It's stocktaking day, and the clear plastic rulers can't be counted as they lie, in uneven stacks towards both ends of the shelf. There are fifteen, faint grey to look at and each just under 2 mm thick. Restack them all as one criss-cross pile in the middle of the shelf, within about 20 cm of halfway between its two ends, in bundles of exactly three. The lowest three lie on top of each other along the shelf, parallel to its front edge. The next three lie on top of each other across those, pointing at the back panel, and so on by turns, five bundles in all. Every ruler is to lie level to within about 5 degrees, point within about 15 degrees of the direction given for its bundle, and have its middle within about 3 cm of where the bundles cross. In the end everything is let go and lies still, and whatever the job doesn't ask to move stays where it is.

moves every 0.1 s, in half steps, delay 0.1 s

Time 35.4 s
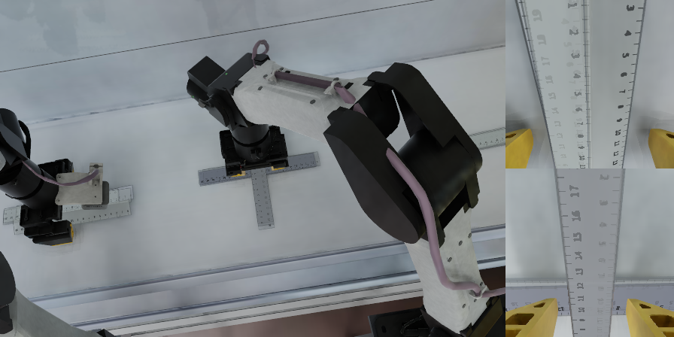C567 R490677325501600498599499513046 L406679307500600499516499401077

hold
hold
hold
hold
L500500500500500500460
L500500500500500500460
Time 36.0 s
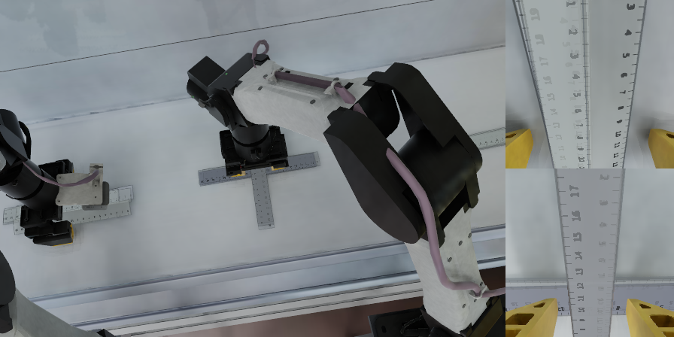C567 R490677325501600498599499513046 L406680307500600499516499401067

L500500500500500500476
L500500500500500500494
hold
hold
hold
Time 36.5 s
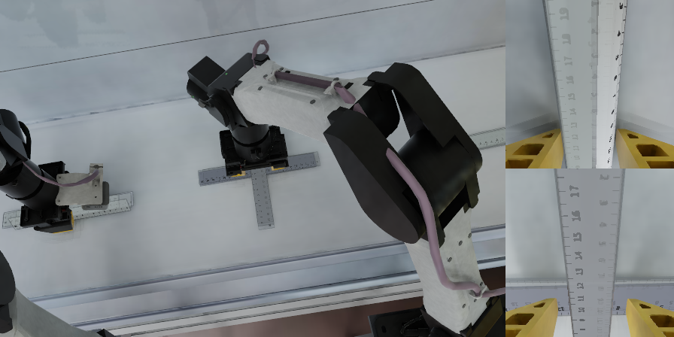C567 R490677325501600498599499513046 L406680307500600499516499401033

hold
L500498500
L500494500
L500492500
L500490502
L498488504
L497486506
L497482506
L497480508
L495478509
L494474513
L492466513
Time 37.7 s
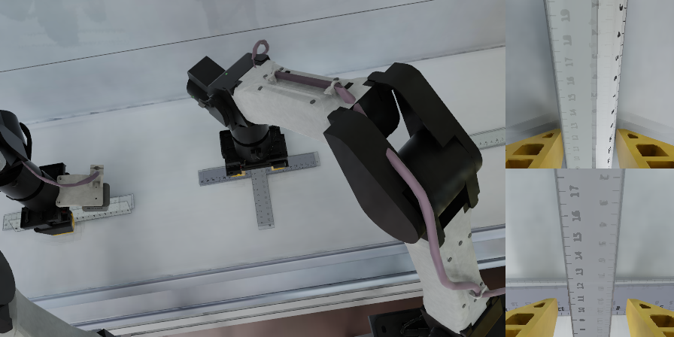C567 R490677325501600498599499513046 L407680306501600497516497401033

L492460515506500503500
L490462517508500503500
L489466521509500505500
L489468521509500505500
L491468521509500505500
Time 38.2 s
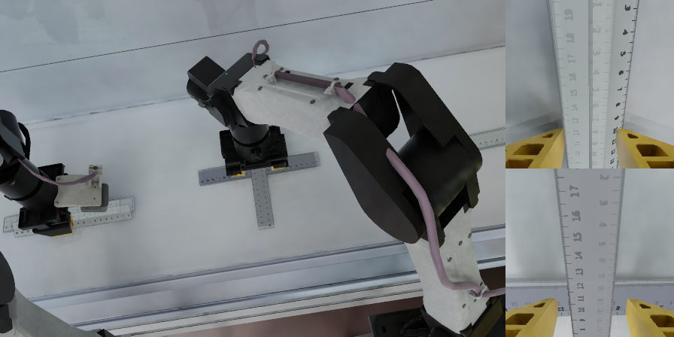C567 R490677325501600498599499513046 L407678305502600495516495401033

L491468521509500505500
L491470521509500505500
L492474517509500505500
L497482510506500503500
L499492504
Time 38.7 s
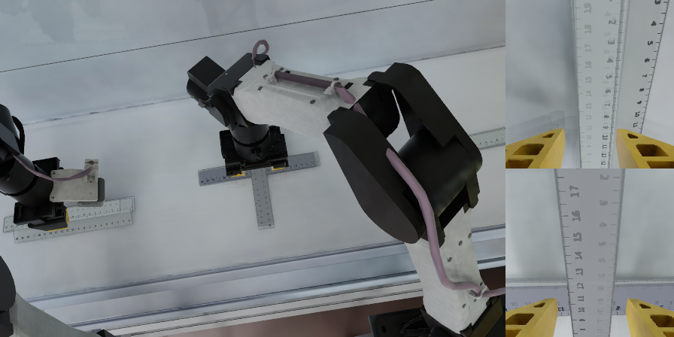C567 R490677325501600498599499513046 L406675307501600498516498401033

hold
hold
hold
L503502492500500500540
L504502484500500500540
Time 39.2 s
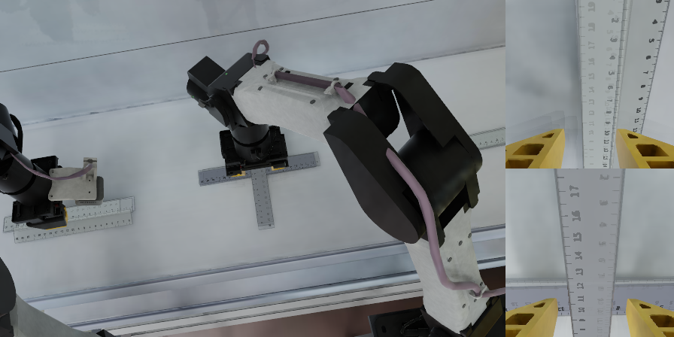C567 R490677325501600498599499513046 L406675308500600499516499401043

L505504476500500500522
L508510465
L508522467
L505528476
L504532484
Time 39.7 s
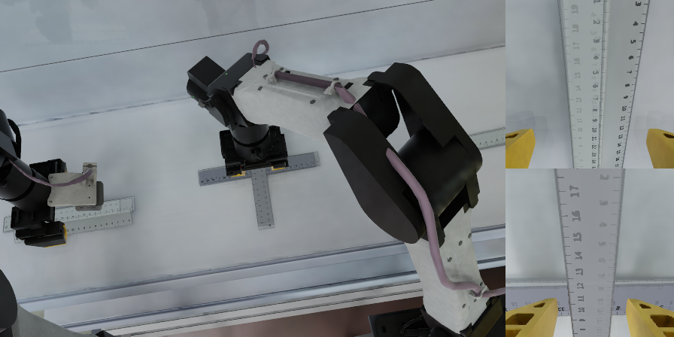C567 R490677325501600498599499513046 L406674305500600500516500401075

L504528482
L506532481495500495500
L506536481495500495500
L506534481493500495500
L509534479493502495500
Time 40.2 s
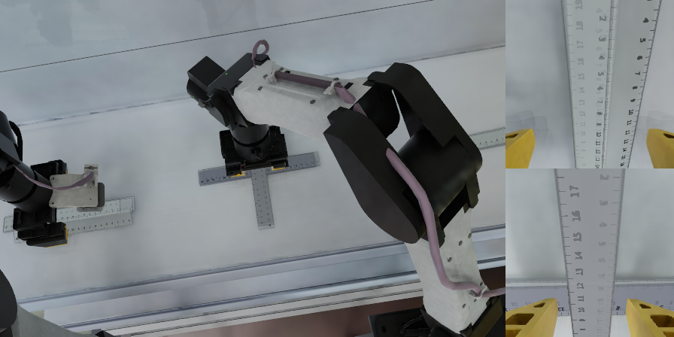C567 R490677325501600498599499513046 L406675306499600502516502401075

L507534479493502495500
L509534479491500495500
L509532479491500495500
L509530479491500495500
L509530479491500495500
L509530479491500495500
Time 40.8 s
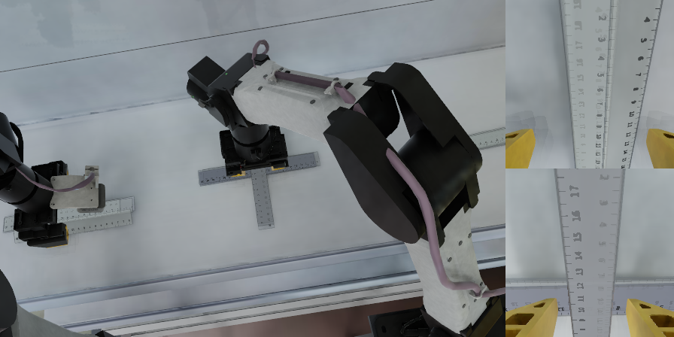C567 R490677325501600498599499513046 L406676306498600502515502401075

L506526483493500495500
L503514490
L501506496
hold
hold
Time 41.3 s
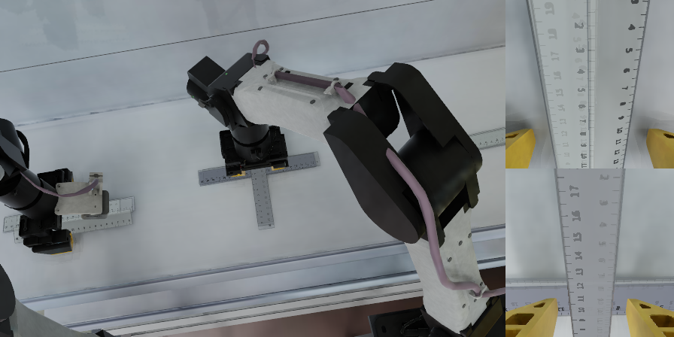C567 R490677325501600498599499513046 L407679303500600499516499401075

L500502500500500500481
L500502500500500500481
L500502500500500500472
L500500500500500500482
L502500498500500500491
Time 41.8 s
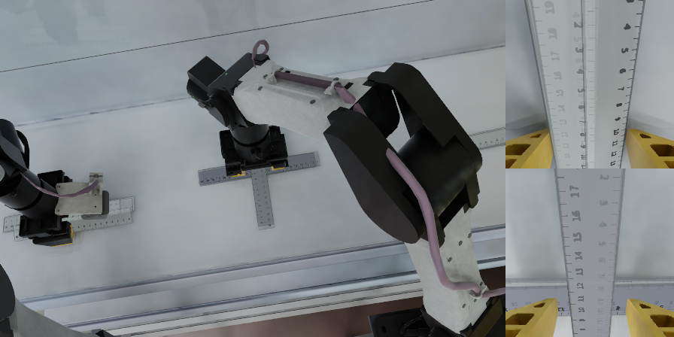C567 R490677325501600498599499513046 L407680303500600499515499401043

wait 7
L500498500
L500496500
L500494500
L500492502
L498492504
L498490504
L498490504
L498490504
L498490504
L498490504
L497490506
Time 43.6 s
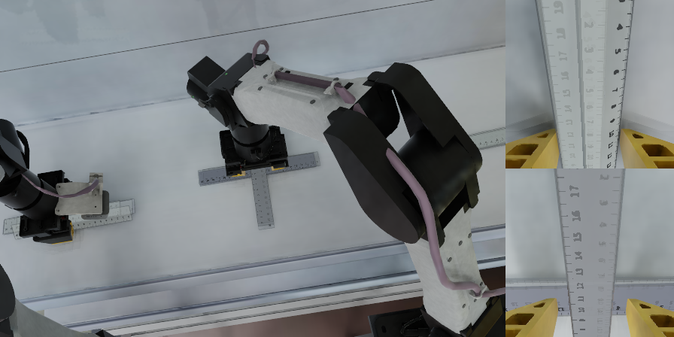C567 R490677325501600498599499513046 L407680303500600499515499401039

L497490508
L495490507
L495492509
L495492509
L495492509
L495492509
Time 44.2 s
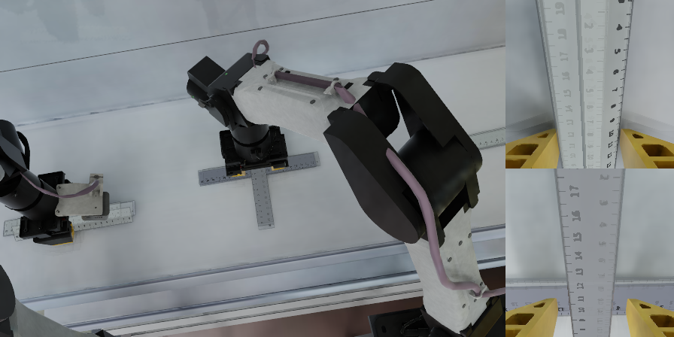C567 R490677325501600498599499513046 L407679303501600498515498401039

L495494507
L498496504
hold
hold
hold
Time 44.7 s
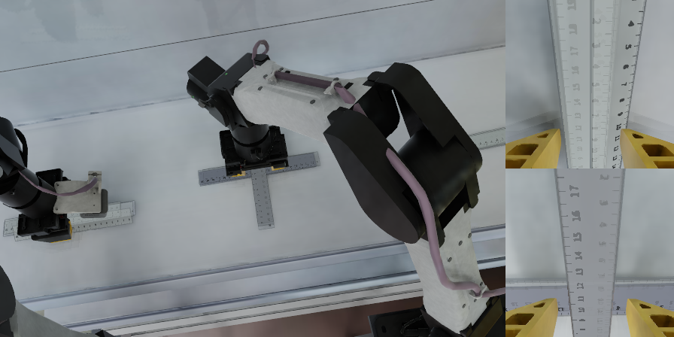C567 R490677325501600498599499513046 L407679304500600499515499401039

hold
L501500494
L501500490
L501498490
L503500490
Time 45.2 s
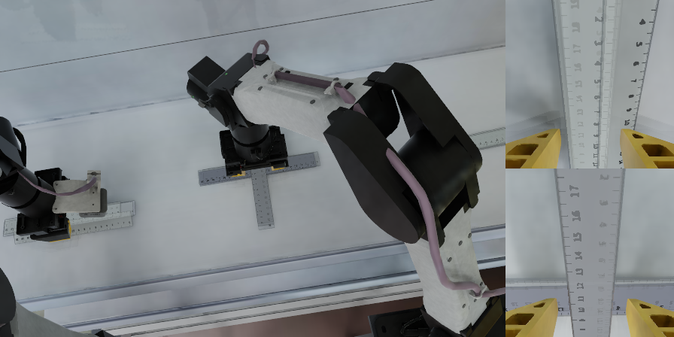C567 R490677325501600498599499513046 L406678304499600501516501401039

L505498493
L504494497
L502488502
L499482508
L499488506
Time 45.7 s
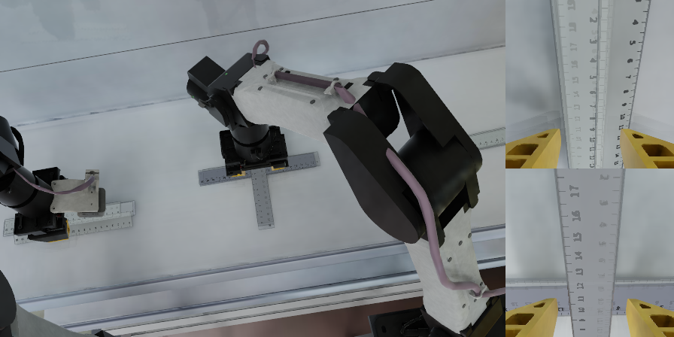C567 R490677325501600498599499513046 L406676304500600499516499401039

L499494504
hold
hold
hold
L502500502498500498468
L499500506498500498468
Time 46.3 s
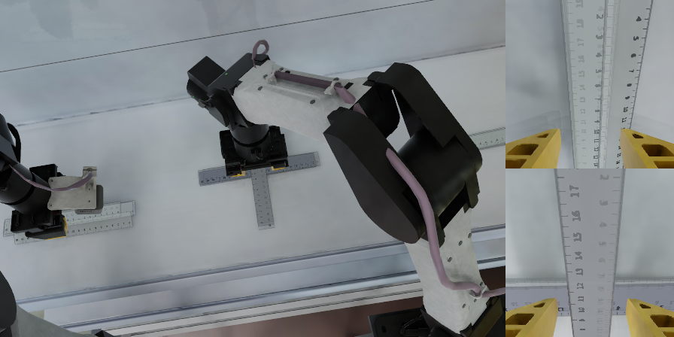C567 R490677325501600498599499513046 L406675304500600500516500401030

L499502510498502498486
L499508510
L502518502
L502528498495500495500
L505530495493500495500
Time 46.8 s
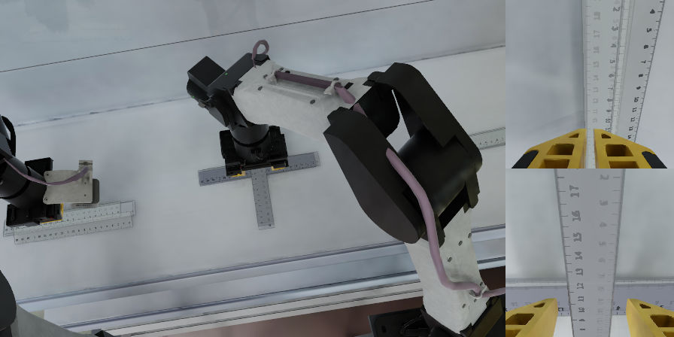C567 R490677325501600498599499513046 L405673306499600501516501401004

L507532493493500495500
L507532493495502495500
L505530495495500495500
L507530491493500495500
L509530489493502495500
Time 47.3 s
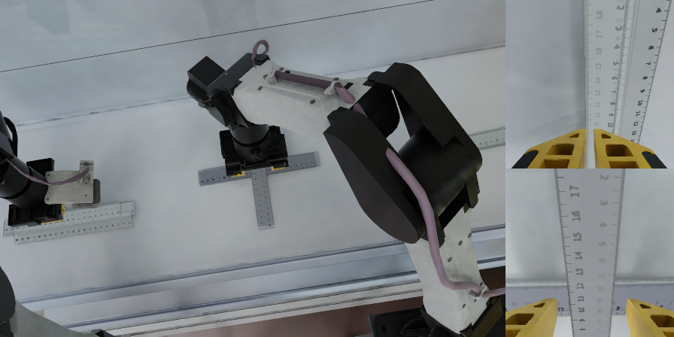C567 R490677325501600498599499513046 L405674307499600501516501401004

L509526489495502495500
L507526489495500495500
L510526487493500495500
L510524487493502495500
L507518489494500497500
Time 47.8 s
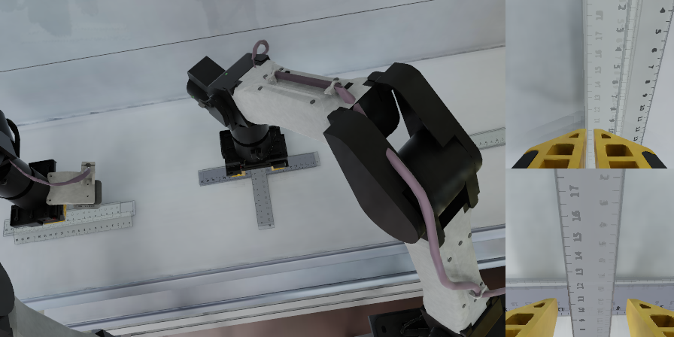C567 R490677325501600498599499513046 L405676306500600499516499401004

L505508495
L502502498
hold
hold
L500502500500500500510
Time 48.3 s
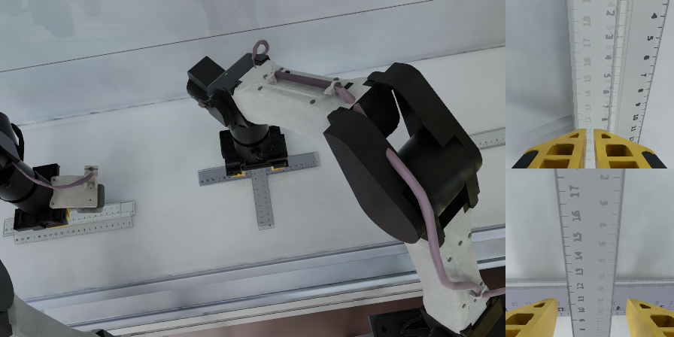C567 R490677325501600498599499513046 L406678305501600498516498401004

L500502500500500500510
L500502498500500500540
L500500500500500500535
L500500500500500500517
hold
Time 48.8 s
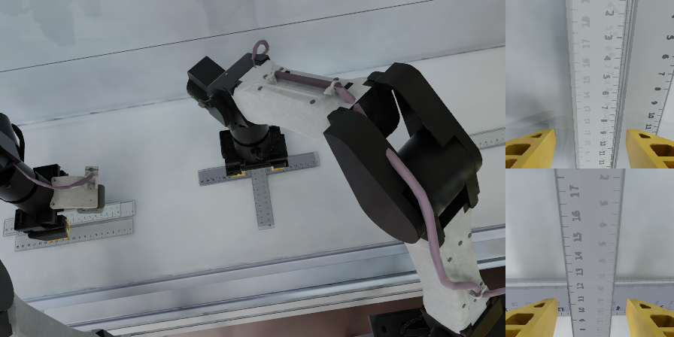C567 R490677325501600498599499513046 L406678305501600498516498401047

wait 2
L500502498
L501506496
L501510494
L501510496
L500508498
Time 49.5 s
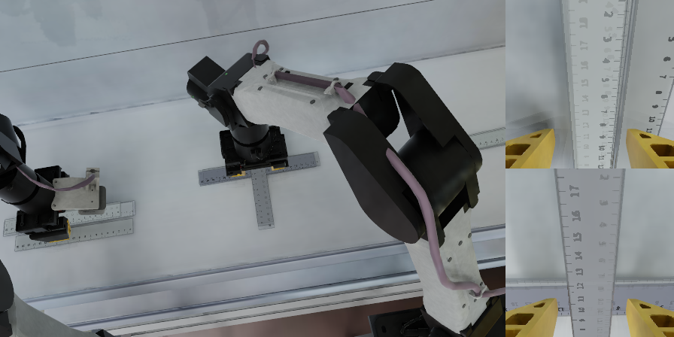C567 R490677325501600498599499513046 L406679305501600498516498401047

L502508500
L502506498
L502506498
L500504498
L500504498
L500504498
L502504498
L502504498
L500504498
L500504498
L502504498
L502504498
L500504498
L500504498
L501504494498500498520
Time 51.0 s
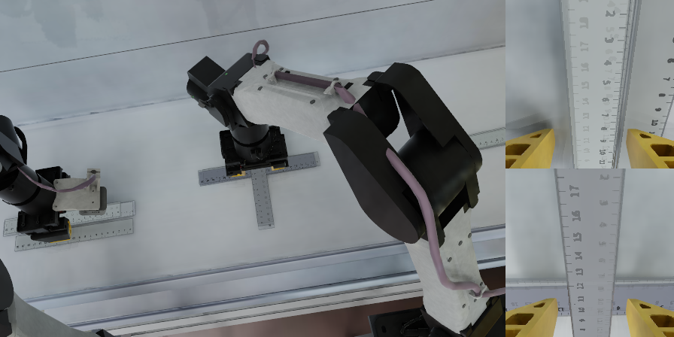C567 R490677325501600498599499513046 L406679305501600498516498401047

L503504492498500498520
L504504482496500499530
L505506476494500499522
L508506471492500499515
L508506467492500497505
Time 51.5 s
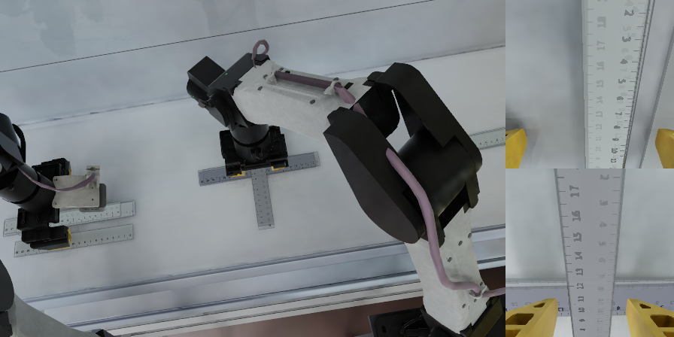C567 R490677325501600498599499513046 L405679307500600502515502401088

L506506469492500497500
L505506474492500497500
L503506476492500499500
L503506478494500499500
L503506476492500499500
L503506476492498497500
L503506476492498497500
L503506478492498499500
L503506478492500499500
L503506478494498499500
L503506478494498499500
L503506476492498497500
L503506476492498497500
L503506476492498497500
L503500478492498499500
L503496478492500499500
L503488480494498499500
L501482480494498499500
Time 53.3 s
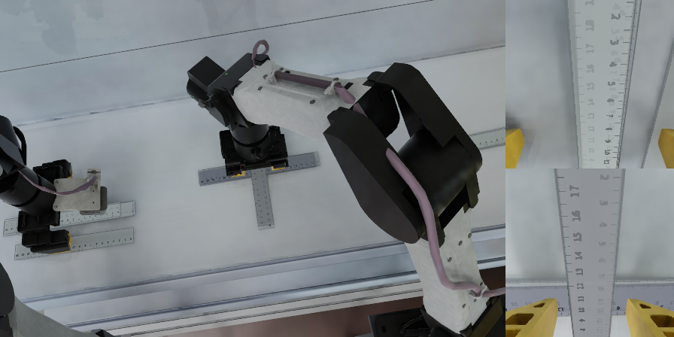C567 R490677325501600498599499513046 L406679305500600501515501401091

L498476486
L488466498
L485468504
L483468510505500505500
L482468514507500507500
